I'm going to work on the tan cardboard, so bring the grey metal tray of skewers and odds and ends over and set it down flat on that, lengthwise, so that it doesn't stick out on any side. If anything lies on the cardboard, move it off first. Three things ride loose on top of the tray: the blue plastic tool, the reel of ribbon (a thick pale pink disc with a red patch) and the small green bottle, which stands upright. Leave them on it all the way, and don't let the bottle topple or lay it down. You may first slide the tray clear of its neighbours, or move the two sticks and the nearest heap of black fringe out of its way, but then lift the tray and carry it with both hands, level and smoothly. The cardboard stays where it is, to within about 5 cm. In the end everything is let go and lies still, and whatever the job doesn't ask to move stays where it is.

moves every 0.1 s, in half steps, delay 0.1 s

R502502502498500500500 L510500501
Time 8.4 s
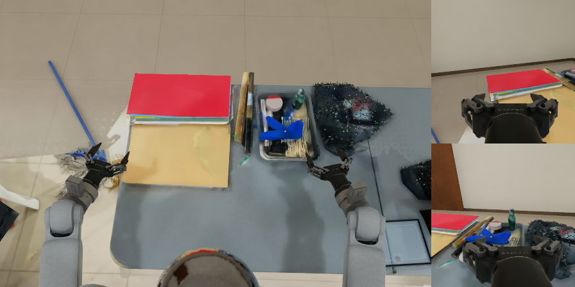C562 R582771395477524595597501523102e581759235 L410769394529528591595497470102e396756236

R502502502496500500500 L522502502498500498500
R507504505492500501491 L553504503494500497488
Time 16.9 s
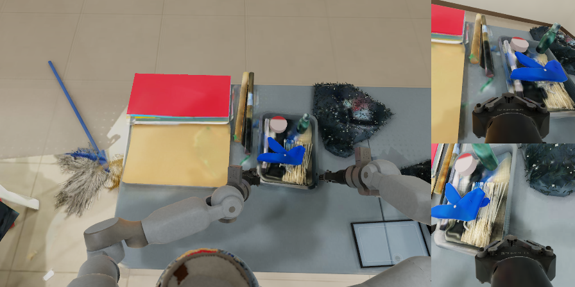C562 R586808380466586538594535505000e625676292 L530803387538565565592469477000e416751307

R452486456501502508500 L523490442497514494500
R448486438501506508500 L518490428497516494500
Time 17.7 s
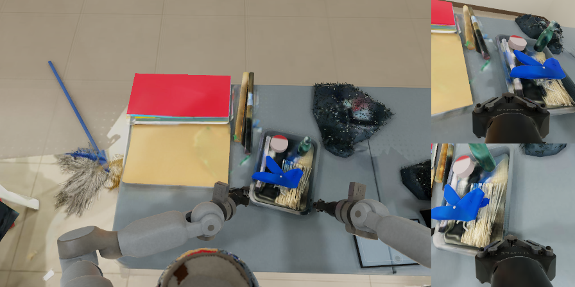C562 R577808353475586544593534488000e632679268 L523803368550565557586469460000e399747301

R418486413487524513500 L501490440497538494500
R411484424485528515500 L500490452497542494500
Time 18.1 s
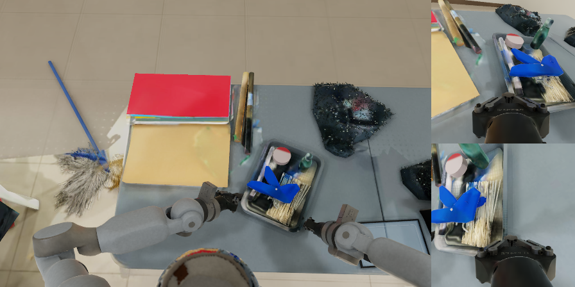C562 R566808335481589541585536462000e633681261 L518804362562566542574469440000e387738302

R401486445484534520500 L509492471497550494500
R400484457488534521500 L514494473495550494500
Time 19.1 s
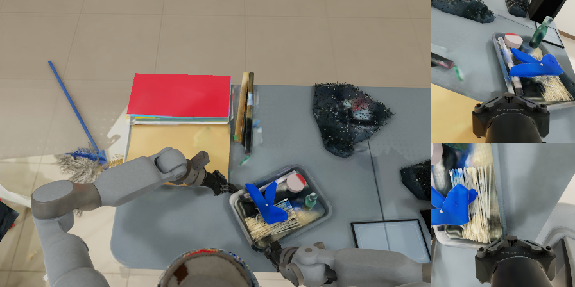C562 R532809312477593530534536413000e630695274 L515804366575566495521470407000e391719322

R487482529510500503500 L519496462494508497500
R491484531510500501500 L519496460494508497500
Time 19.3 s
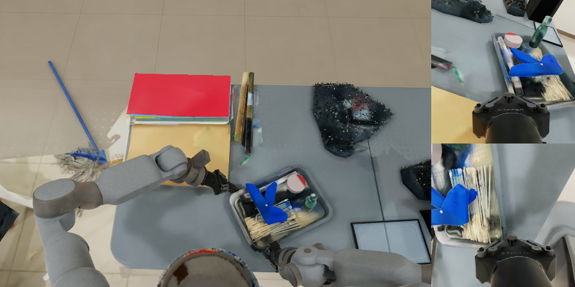C562 R531808312477593530532536413000e630696274 L515804366575566494520470407000e391719323

R491484531510500503500 L519496460494508497500
R489482531510500503500 L519496462494508497500
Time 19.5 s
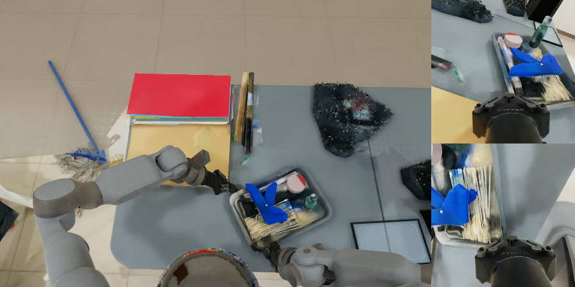C562 R531808312477593530532537413000e630697274 L515804366575566494520470407000e392719323

R493484531510500501500 L519496460494508497500
R491484531510498501500 L519496462494506497500
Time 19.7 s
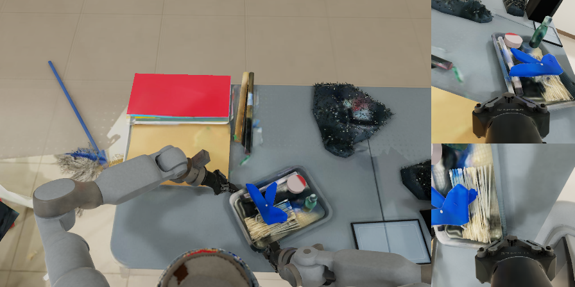C562 R531808312477592530532537413000e630697274 L515804366575566494520470407000e392719323

R491484531510498503500 L519496462494506497500
R493484531508500503500 L519496462494508497500
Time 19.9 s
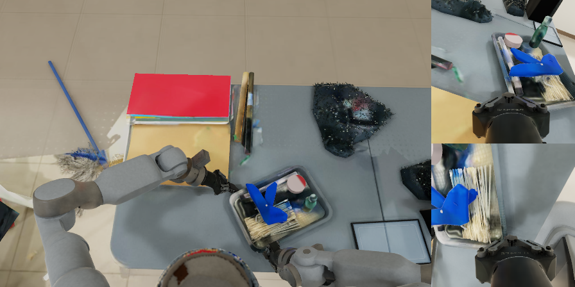C562 R531808312477592530532537413000e630697274 L515804366575566494520470407000e392719323

R493484531508500501500 L519496462494508497500
R493484533510500501500 L519496462494506497500
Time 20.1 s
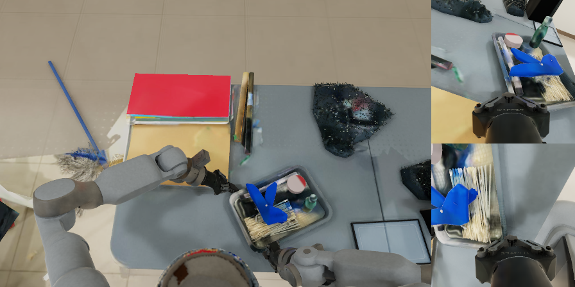C562 R531808312477592530532536413000e630697274 L515804366575566494519469407000e392719323

R493484533510500503500 L519496462494506497500
R493484533510498503500 L519496462494506497500
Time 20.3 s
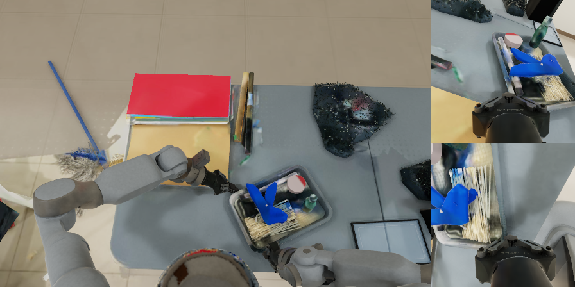C562 R531808312477593530532536413000e630697274 L515804366575566494519469407000e392719323

R493484533510498501500 L519496462494506497500
R493484533510500501500 L519496462494506497500
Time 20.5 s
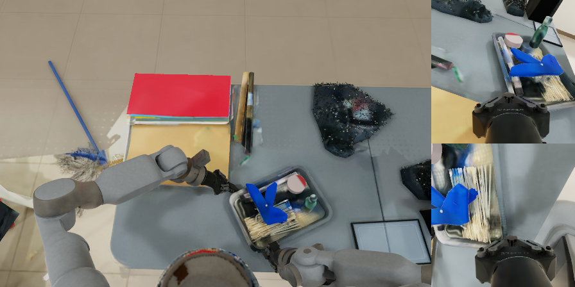C562 R531808312477592530532537413000e630697274 L515804366575566494519469407000e392719323

R493484531510500501500 L519496460494508497500
R495484531510500501500 L519496460494508497500
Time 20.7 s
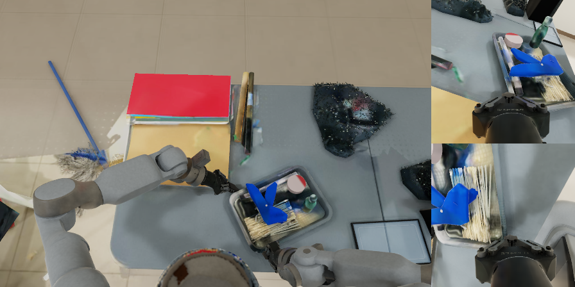C562 R531808312477592530532537413000e630697274 L515804366575566494520469407000e392719323

R493484531510500503500 L519496460494506497500
R493484533510500503500 L519496462494506497500
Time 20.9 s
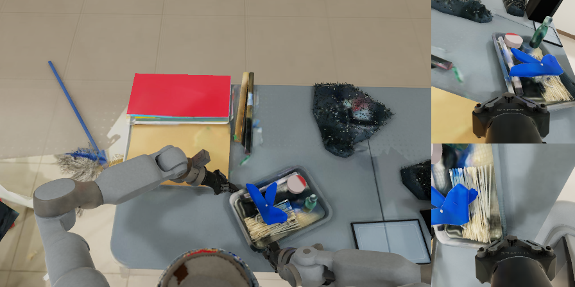C562 R531808312477592530532537413000e630697274 L515804366575566494520469407000e392719323

R495484533510500501500 L519496462494508497500
R495484531510500501500 L519496460494508497500
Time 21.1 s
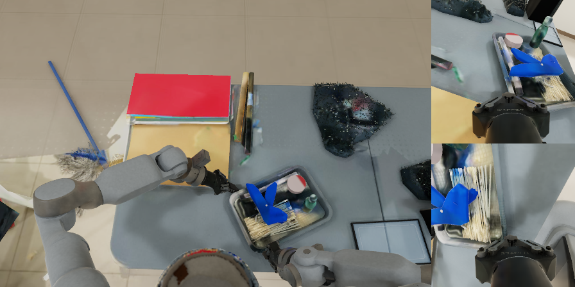C562 R531808312477592530532537413000e630697274 L515804366575566494520469407000e392719323

R493486529506500501500 L513496471496506496500
R492490527 L510498479496506496500
R492494527504500500500 L503498494496504498500
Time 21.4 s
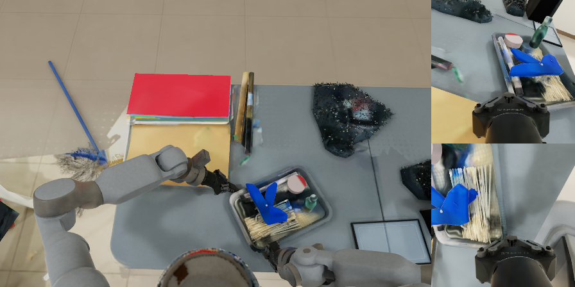C562 R531808312477593530532536412000e630697274 L515804366575566494519469407000e392719323

R494496523 L497498508498502500500
R503490516504500500500e504508478 L492498519
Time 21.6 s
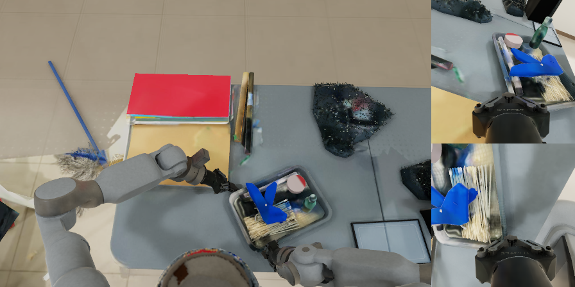C562 R530808313477593529532536412000e630698274 L515804367575566493519469407000e392719323

R514484505e508498459 L486498525500498500500
R528472500504490498500 L470486525
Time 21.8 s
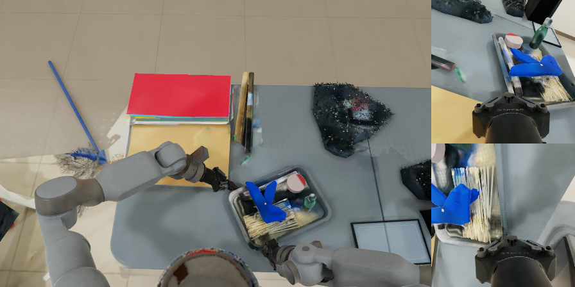C562 R531807314477592531533537413000e630698272 L514803368575565492518468407000e393718324

R536464495505480493500 L460470520
R557458505509468487514 L456460506502498502514
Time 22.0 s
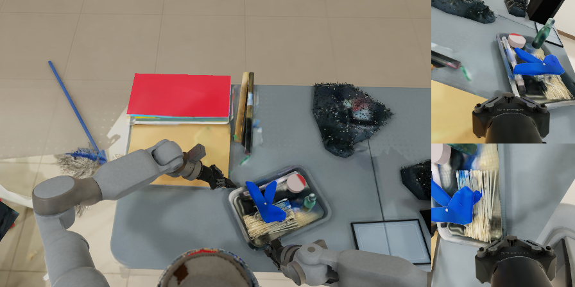C562 R533804313476592531538538416000e632695267 L510802371575566493519469407000e391717323

R565458506509454485505 L461456489505498506509
R578466517512446481500 L469460471507498507522e452460480
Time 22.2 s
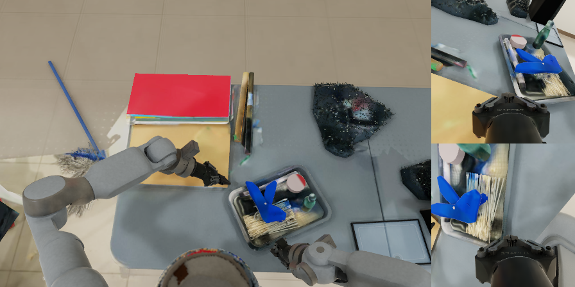C562 R539800313475592529552538424004e633689260 L505798371574567495521470407005e387714322

R583476525516438478500 L478460458509496509516
R587482526514436477505 L483470443507496511527
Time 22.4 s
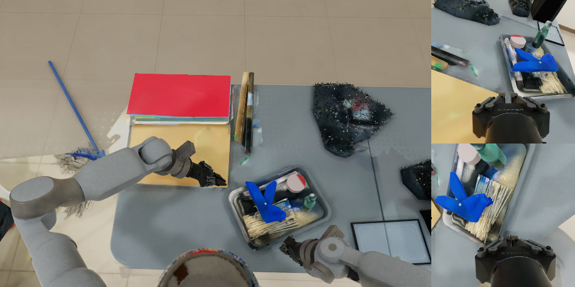C562 R544798314475593528566538435003e633685254 L502795370572569498523473407012e383711320

R589484526514436475506 L489470439507498511519
R585482533516436476508 L497470438507496511528
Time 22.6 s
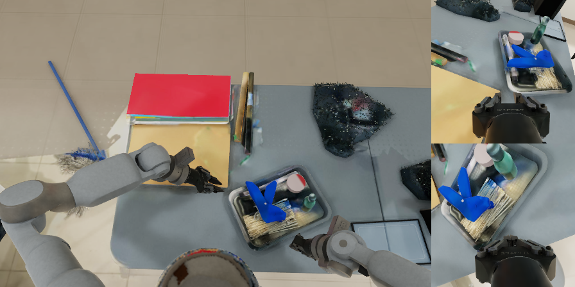C562 R555796316476593526587533462002e633681247 L499793364568574502528478407032e377708317

R583484533516436478507 L500472438509496509520e477470488
R584484539516436478512 L508480431509498509527e486470497
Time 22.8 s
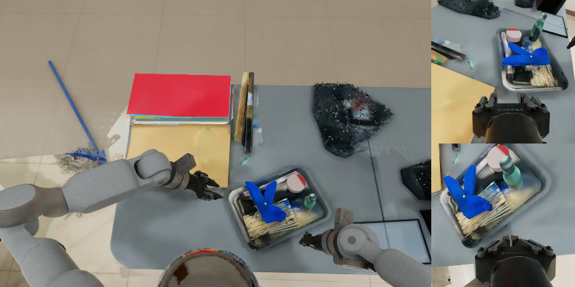C562 R561794318476594525594529482005e633679244 L498790361565576506531481407043e375707315

R582486539514438477509e499464506 L508486433507496511518
R580486543514438479514e499434534 L516490430505496512525
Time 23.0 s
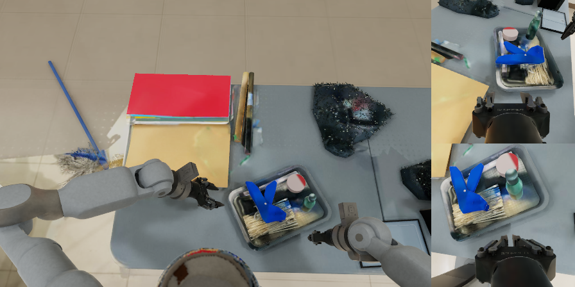C562 R571792324477594525597520512013e632677241 L498788353560579511534487407063e373703314

R586490539514424477510e498426546 L518490432507496511517
R595492550514410479520e500448544 L522490434507498509523e521476530
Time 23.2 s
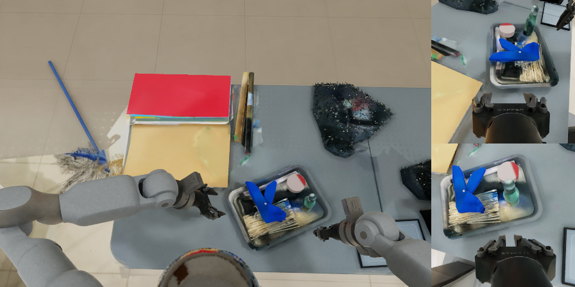C562 R577791328478594527595515527021e632673243 L499788348556581515538491408077e373703314

R600492559513404483515e502484540 L522494432507498509516
R597494570509410493526e507542534 L518498450505498508515
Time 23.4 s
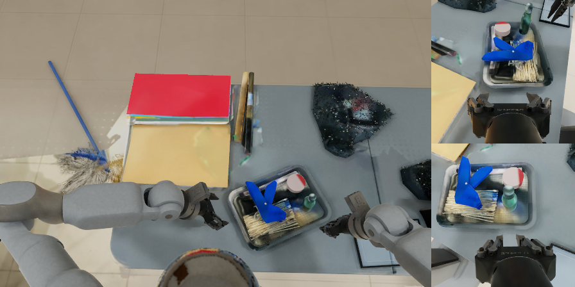C562 R583789333475593526585508553033e632670246 L501787342553583518540495408090e375702317

R591496578508418503519 L514498457503502506508e523482528
R578500585507422511529e499688534 L505498484e516468525
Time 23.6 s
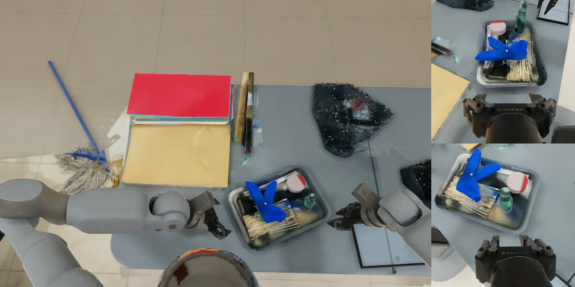C562 R589788340469593521566505575048e633675249 L503787337550584520540497409099e378701319

R568500592505426516520e478720566 L503498492
R543502597506426520525e458702612
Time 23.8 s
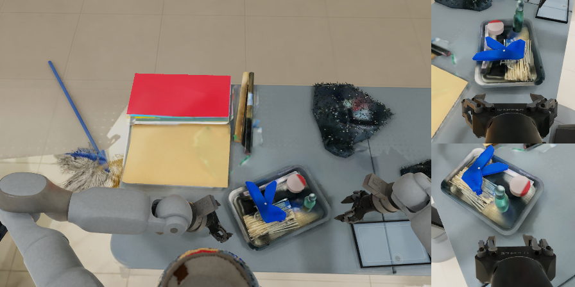C562 R595788347461591513543506590065e632691253 L503787336550584520540499408101e379699322

R521502603506426522516e456612659 Le509466515
R491502597506436524519 Le514454521
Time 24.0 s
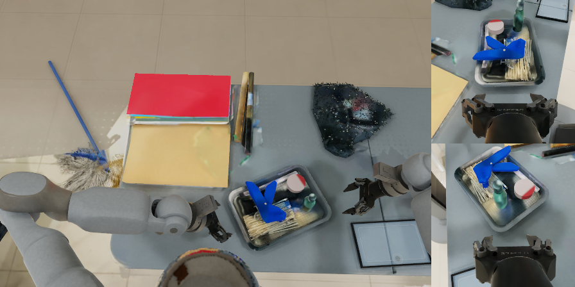C562 R597789355452588501514507599079e629707264 L503787335550584520540498408101e380697322

R491500581505438516512
R498504564505442510513e459402666
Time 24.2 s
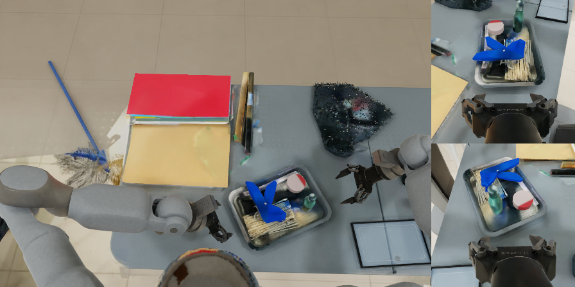C562 R594789362446584495497505600087e626709277 L503787336550584520540499408101e381694324

R502502562507444507508e437396670 Le516456519
R517498551506460501506e438412636 Le520442524
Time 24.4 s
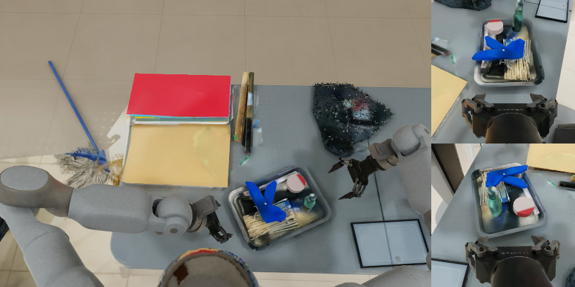C562 R590790368442580483476502597097e622700293 L503787335550584520540498408101e381693325

R528496542506472497500e443432603 L496500502
R528496524503488494500e467464553 L496502498
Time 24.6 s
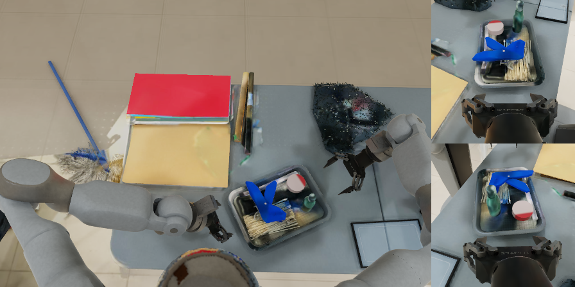C562 R589790372442579478463499593101e617693304 L503787335550584520540499408101e383689326

R518502502499498494500 Le509474509
R506502497 Le509474509
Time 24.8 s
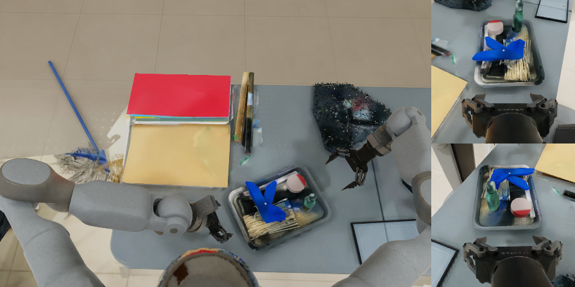C562 R591790374445580477460499592101e614690309 L503787335550584520540499408101e383688327

hold
hold
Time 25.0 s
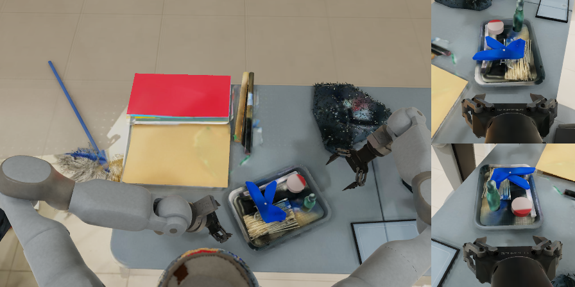C562 R591790374445580476460500592101e614690309 L503787335549584520540499408101e384687327

hold
hold
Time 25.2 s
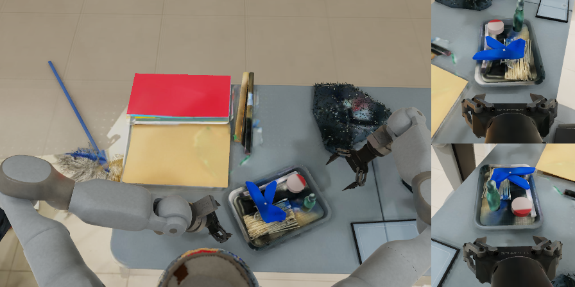C562 R591790374445580476460500592101e614690309 L503787335549584520540499408101e384686327

hold
hold
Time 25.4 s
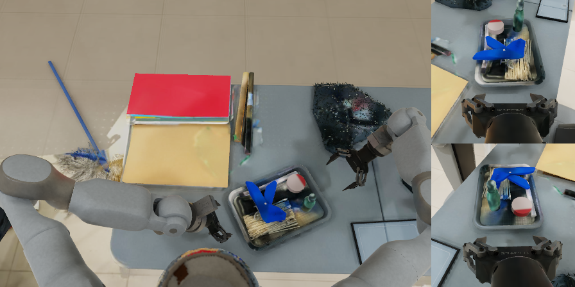C562 R591790374445580476460499592101e614690309 L503787335549584520540499408101e384686328

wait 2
R498510498 L504510500500498498500
R494518499498498500500 L508518497
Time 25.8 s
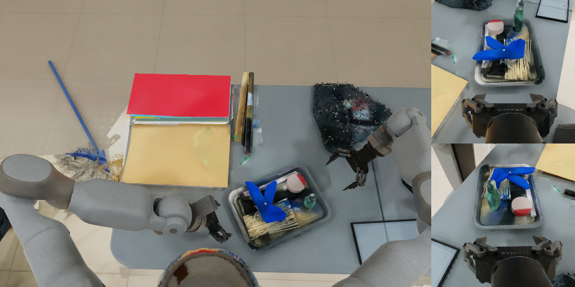C562 R591790374445580477460499592101e614690309 L503787335550584520540498408101e384686328

R485542491498496502500 L512544497502496498500e528514518
R475560490498494502500 L520560498504494496500e534528521
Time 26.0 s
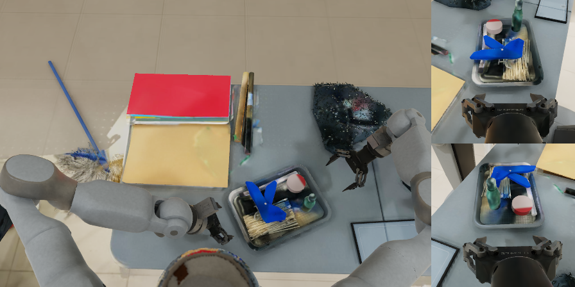C562 R591793374445580476460499592101e613691310 L505789334551583521541498409101e386688329

R475570486496494502500 L516572499502496496500
R475570488496496504500 L517572507501498494500
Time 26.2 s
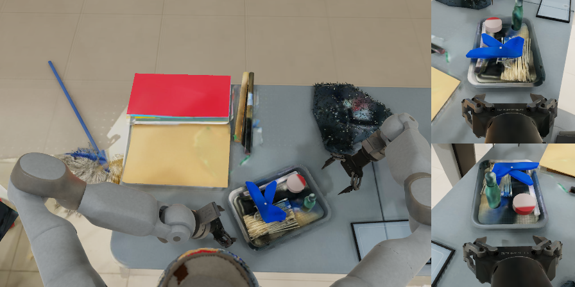C562 R589799372445579475458500591101e611695311 L507796333553582522542498409101e389691331

R471556489497500506500 L520558516503498494500
R463542489497502510500 L522544518503498494500
